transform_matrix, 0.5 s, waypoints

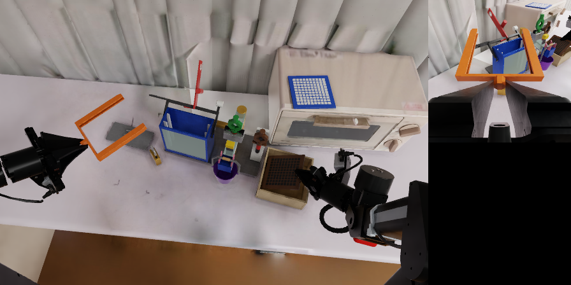R 369 -193 91, 64 61 -47, 14 52 85, 4. L 347 308 218, 61 -72 -34, -76 -65 2, 15. Camera 38 2 822, 48 3 -87, 6 -100 0
right matrix: -0.758 0.136 0.638 0.369 0.605 0.515 0.608 -0.193 -0.246 0.846 -0.472 0.091; gripper: 0.004
left matrix: 0.236 -0.759 0.607 0.347 -0.246 -0.651 -0.718 0.308 0.940 0.020 -0.341 0.218; gripper: 0.015

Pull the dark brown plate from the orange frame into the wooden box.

right matrix: -0.754 0.135 0.643 0.371 0.604 0.527 0.598 -0.192 -0.258 0.839 -0.479 0.075; gripper: 0.017
left matrix: 0.221 -0.756 0.616 0.348 -0.245 -0.655 -0.715 0.307 0.944 0.007 -0.330 0.221; gripper: 0.000
